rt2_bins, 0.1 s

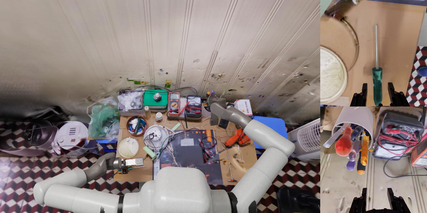R 600 -256 276, 62 -1 -79, -6 100 -5, 40. L 213 275 53, 1 -14 -99, -100 -10 0, 41. Camera 34 53 1361, 43 -1 -90, -3 -100 -1

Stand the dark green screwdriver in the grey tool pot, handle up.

0 128 128 128 128 128 128 105 128 128 123 128 128 128 105
